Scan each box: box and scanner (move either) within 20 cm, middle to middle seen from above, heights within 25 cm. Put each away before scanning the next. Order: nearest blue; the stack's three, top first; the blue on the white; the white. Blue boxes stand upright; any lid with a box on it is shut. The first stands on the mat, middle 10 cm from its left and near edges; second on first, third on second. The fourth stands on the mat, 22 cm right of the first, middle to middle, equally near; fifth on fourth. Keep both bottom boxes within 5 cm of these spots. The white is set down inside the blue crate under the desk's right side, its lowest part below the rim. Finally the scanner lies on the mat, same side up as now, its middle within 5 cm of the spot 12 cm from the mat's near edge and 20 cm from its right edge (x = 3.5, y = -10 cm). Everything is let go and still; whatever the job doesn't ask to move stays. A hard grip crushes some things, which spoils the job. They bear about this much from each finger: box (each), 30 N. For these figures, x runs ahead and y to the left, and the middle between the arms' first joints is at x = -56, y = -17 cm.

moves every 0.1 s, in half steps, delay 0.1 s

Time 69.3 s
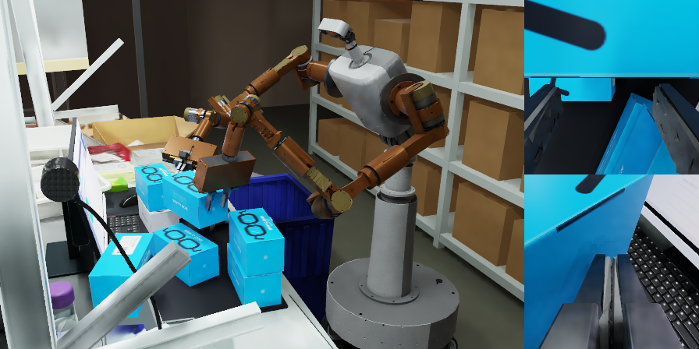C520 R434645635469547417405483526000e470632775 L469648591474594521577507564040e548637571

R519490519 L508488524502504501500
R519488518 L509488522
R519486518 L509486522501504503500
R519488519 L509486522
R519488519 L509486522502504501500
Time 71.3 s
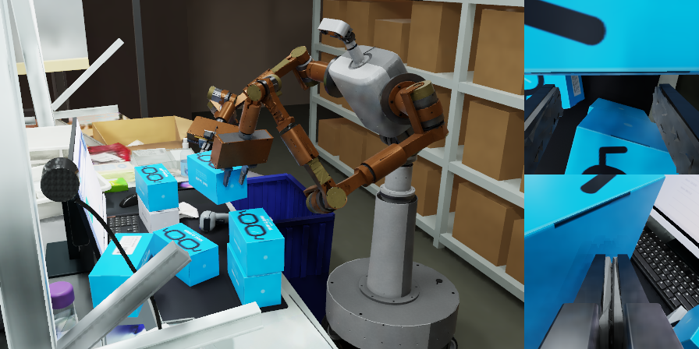C520 R452633650467546417405482527000e467636785 L481635602477594526585506552040e545635573

R521490488496498499500 L505488491502506501500
R524492481 L506490483501506503500
R525492477 L506492479501506503500
R523492476 L505492481502506501500
R523490476497500501500 L505490481502508501500
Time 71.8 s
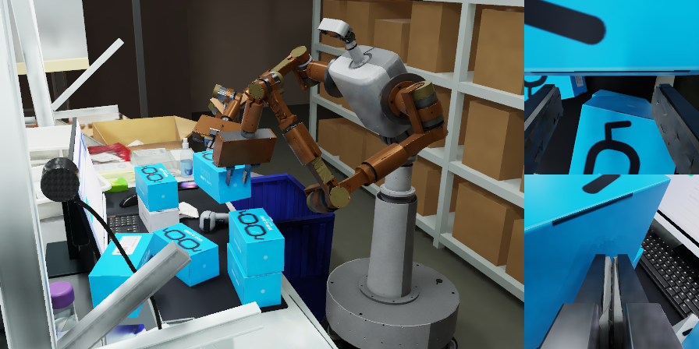C520 R457631646468545417405483527000e469636781 L483633598478594528588507547040e546633570

R525490477 L506490479502508501500
R521492484 L505492487
R518494481 L504494489501504503500
R518496474 L504496482
R520496473 L506496479502504501500
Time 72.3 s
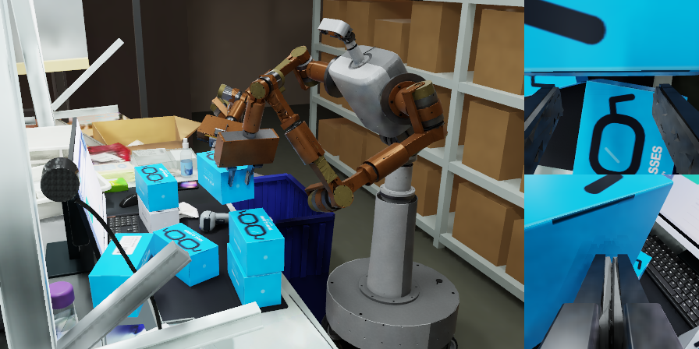C520 R461630642467544417406482528000e471636776 L485631592479594529590506543040e548631567

R520496473 L506496479502506501500
R520494473 L506496479501506503500
R520494473 L506496479
R520494473 L506496479502504501500
R521496471 L506496479502506501500
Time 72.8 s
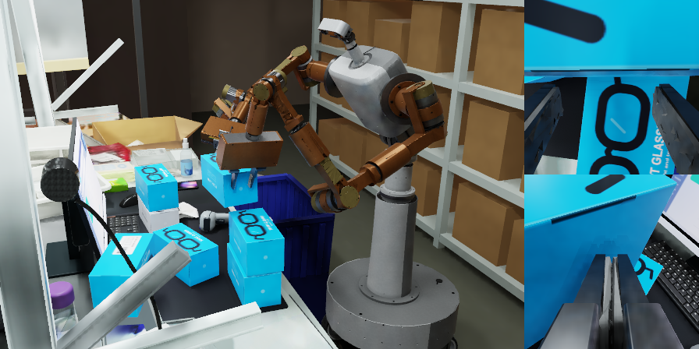C520 R465630635467544417406482528000e475634770 L487631585480593530591507540040e551630563

R516496480 L503496486
R516496480 L503498486
R517496476 L504498482502504501500
R520496473497498501500 L505498481
R521496471 L507498481501504503500
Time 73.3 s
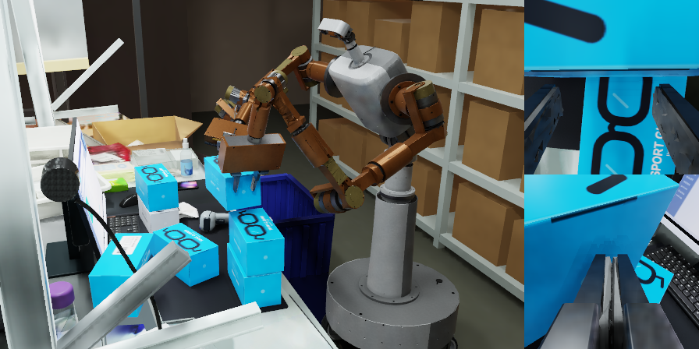C520 R468630630467544417406482528000e478633765 L489631579481593530593506537040e553629560

R521496471 L507498479
R520496473 L507498479502504501500
R518496473 L506498479
R518496473 L506498479502504501500
R520496473 L507496481
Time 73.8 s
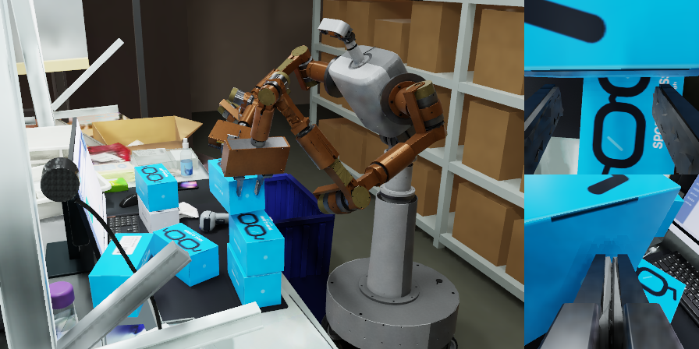C520 R472630623467544416406482528000e482632759 L492631572482593531593506535040e556628557

R520496473 L509498482
R520496473 L507498479501504503500
R521496471 L507498479
R521498471498500499500 L507500479
R518498473 L507500479502504501500
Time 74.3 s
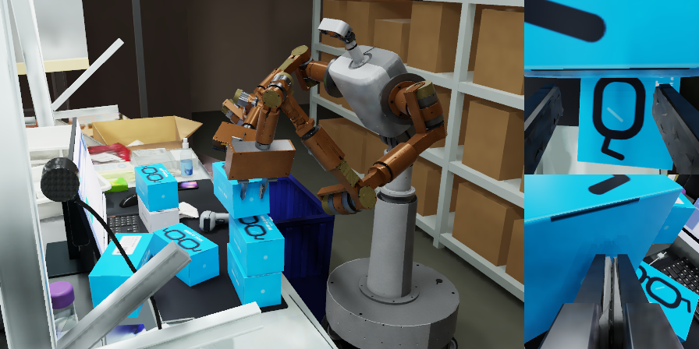C520 R476630617467544416406482528000e486630754 L494631565482593531594507534040e559627553

R520496473e508482484 L509498480
R520496473e505478485 L509498480
R514496479 L504498489
R516496480 L504500489
R519496477 L508500484502504501500
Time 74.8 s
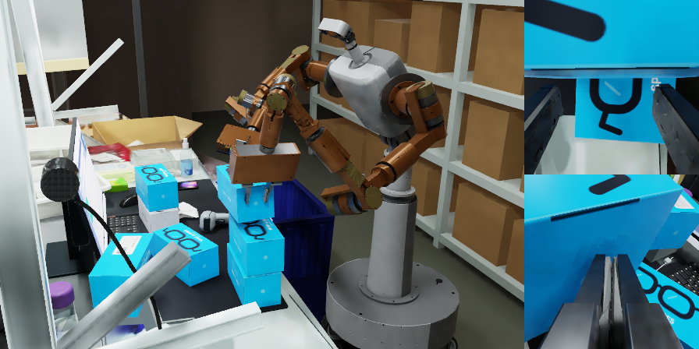C520 R479630611467544417406482528000e490626749 L497631559483593532594506533040e562626550

R523496472 L509498480
R521496471e508478484 L509498480
R520496473496498501500e505474485 L509500480
R520496473 L509500482501504503500
R520496473 L511500483
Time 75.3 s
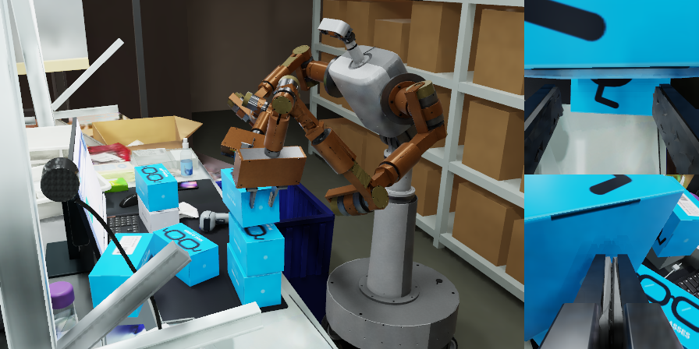C520 R482630605467543416406482528000e492622746 L500631553483593532595506531040e565625548

R520496473 L511500481
R516496480 L506500489
R518496481e507474487 L506498489
R519496477e510470484 L508500484
R520494473 L509500480502504501500
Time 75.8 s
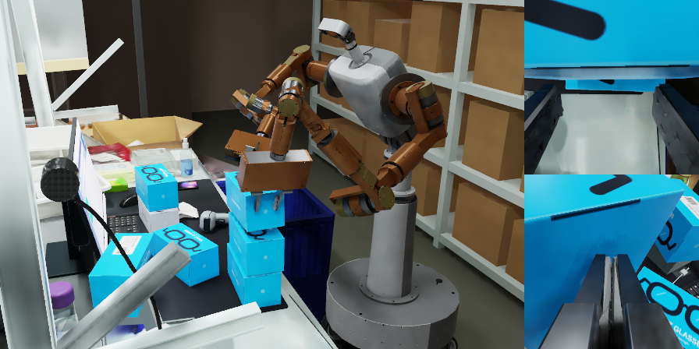C520 R486631600467543416406482528000e496618742 L503631548483593532595506531040e568624546

R515494482 L505500491
R509506493 L499508502
R506516496 L496520505
R506516496e496494501 L498520506
R505512498e493490502 L498516506
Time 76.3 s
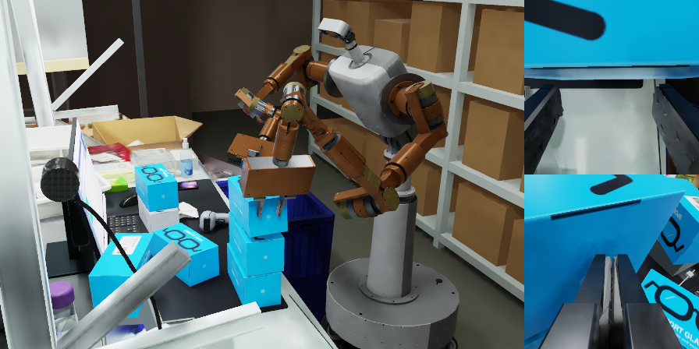C520 R487634597467543416406482528000e498617740 L505634545484593532595506530040e570625545

R503506497 L496512505
R505508498 L496510505
R504504508 L499506497
R499498515 L502502488
R503492520 L503500486
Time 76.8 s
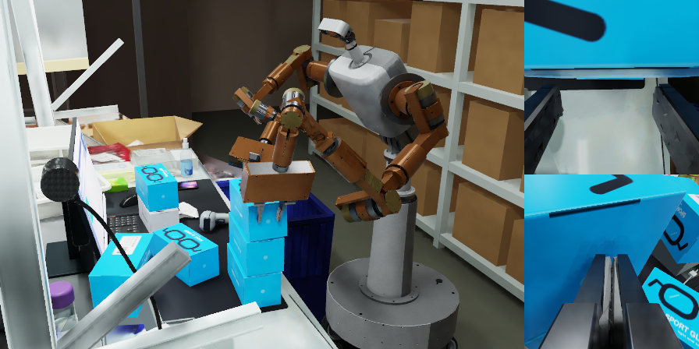C520 R488635598468542415405482527000e496617741 L504636545484593533596507528040e572626545

R506488524 L504498484
R505490521e476490513 L504498489
R500498511e483486507 L497494484
L492488480
R499502502 L491484478
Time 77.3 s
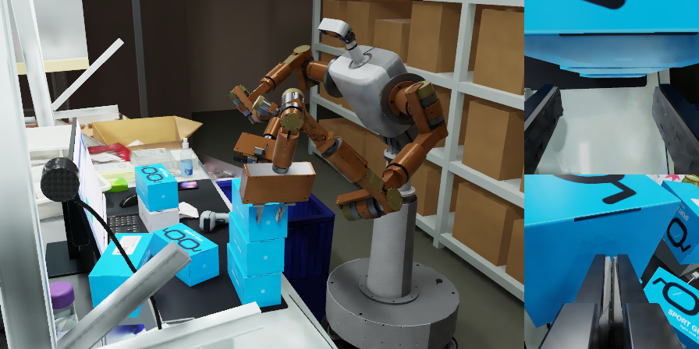C520 R492632601470541414405482525000e492617744 L504635542483592535596507527040e572624544

L491484478
R500502500 L490486480
L491488484
L492488487
R499502502e494486500 L494488487
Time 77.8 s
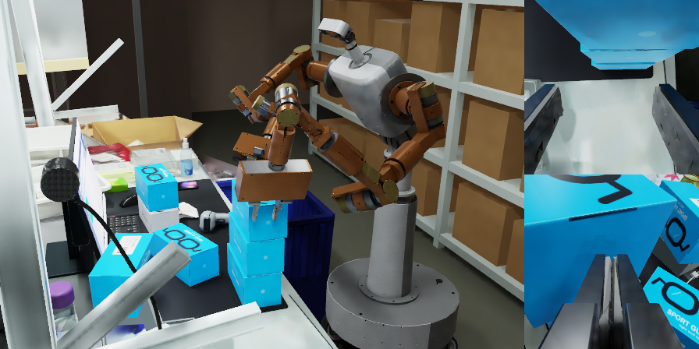C520 R492632601469541414405483526000e492617744 L502632537483592535596507527040e569619543

Re494486500 L494490487
L494492487
L496492488
L495492490
L494492492
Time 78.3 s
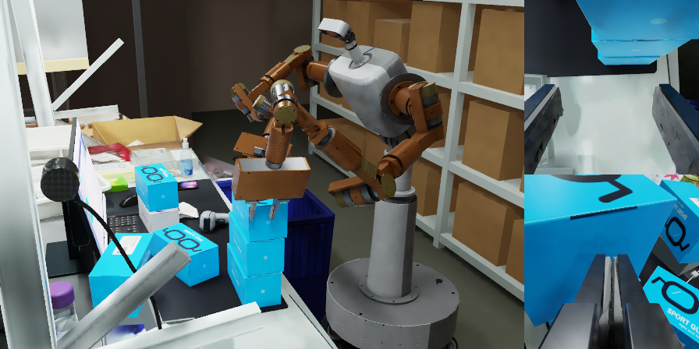C520 R492632601469541414405483526000e491615744 L500630534483592535596507527040e567615543

L496494492
L496494492
R500502500 L496496492
Re496486499 L498496495
Re494484498 L498496495
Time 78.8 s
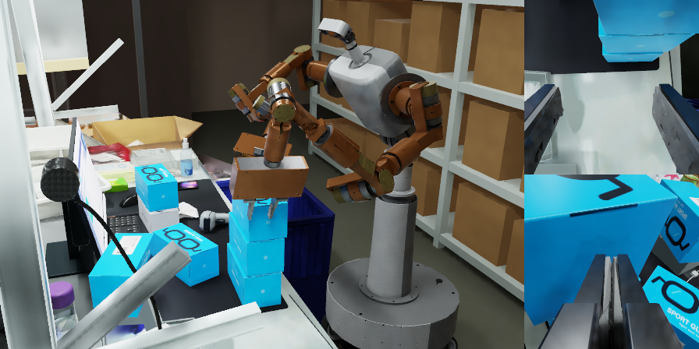C520 R492633601469541414405483526000e491615744 L499629532483592535596507527040e566613543

L498496495
L499496497
L499496497
R500500500 L500496500
R500498500 L500494500
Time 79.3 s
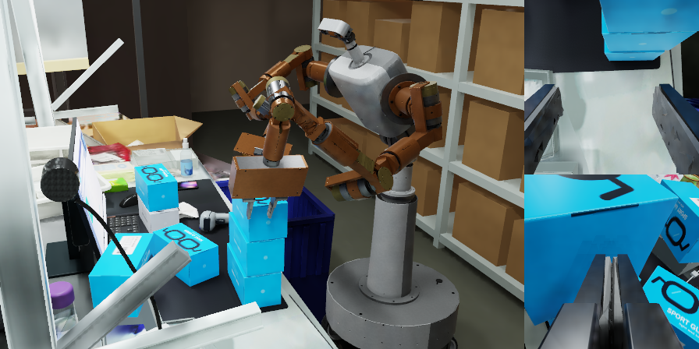C520 R492633601469541414405482526000e490614744 L499628531483592535596507527040e565612543

L500494500
R500498500 L500494500
hold
R500496500 L500496500
Re496486499 L500494500
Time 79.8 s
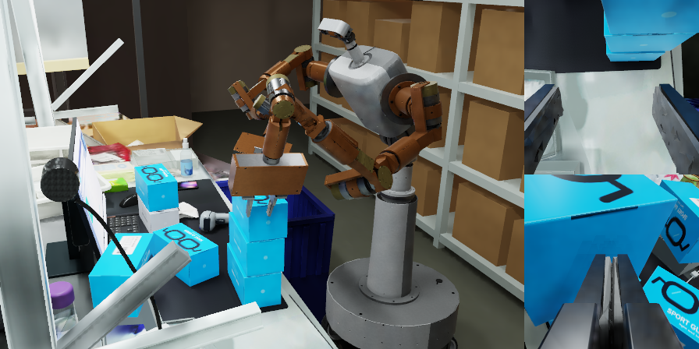C520 R492632601469541414405482526000e490613744 L499626531483592535596508527040e565611543

Re496484499 L500494500
R500496500 L500496500
hold
hold
hold
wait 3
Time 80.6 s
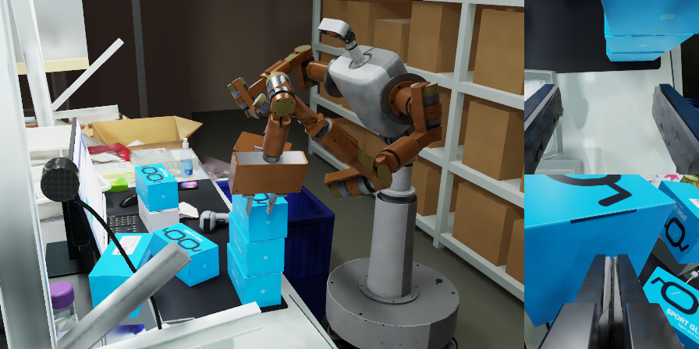C520 R492632601469541414405482526000e490611744 L499625531483592535596508527040e565610543

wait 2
R497502501e501500498
R491502501501500503500e500502500
R483504500505500504500e502506501
R476508502506498506500e502510501
R469510504507496509500e498512506
R461514507509496510500e498514506
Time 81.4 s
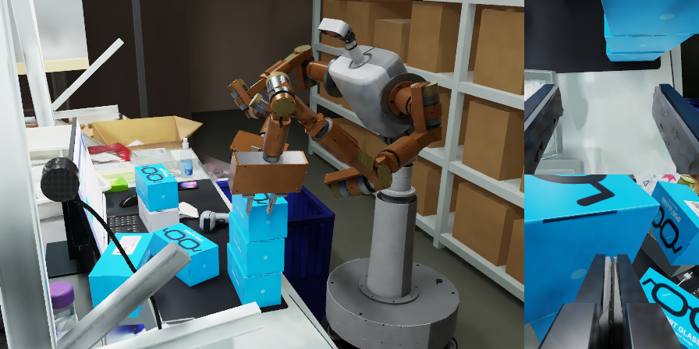C520 R488632601469542415405478524000e490612744 L499625531483592535596508527040e565610543

R454516509509496510500e498518506
R450520510511494510500e497520508
R445524512513494511500e499522508
R441528515513494511500e499524508
R440534519515492512500e499524510
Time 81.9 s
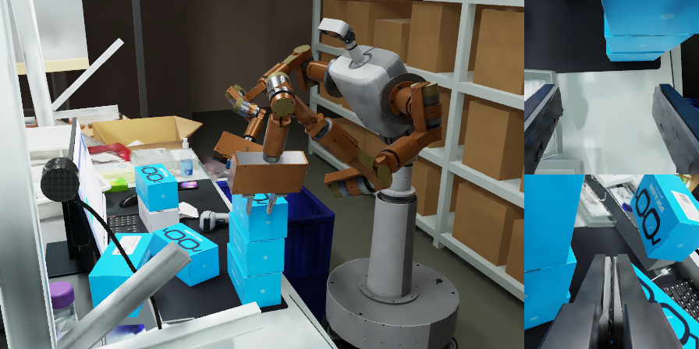C520 R475637604468547418408465516000e489617746 L499625531483592535596508527040e565610543

R437538522514490514500e496524511
R436542524514490514500e495526513
R436544526515490512500e498526512
R437546528513490511500e498526512
R438548531513488511500e497526514
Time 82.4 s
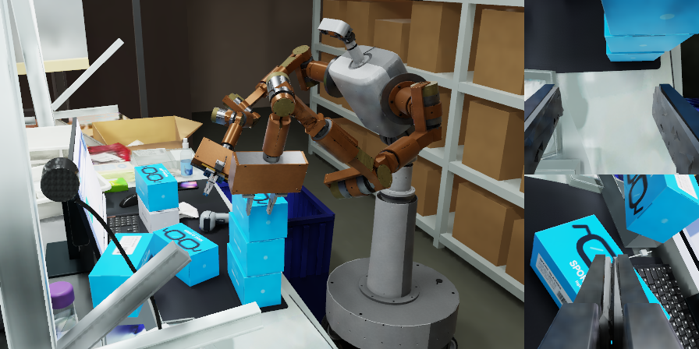C520 R458647610469554422412452502000e488624749 L499625531483592535596508527040e565610543

R442550532513488511500e498524512
R444550533511488510500e498522512
R448550532511488510500e498522512
R452548534512490508500e499520510
R459544532510490508500e499518510
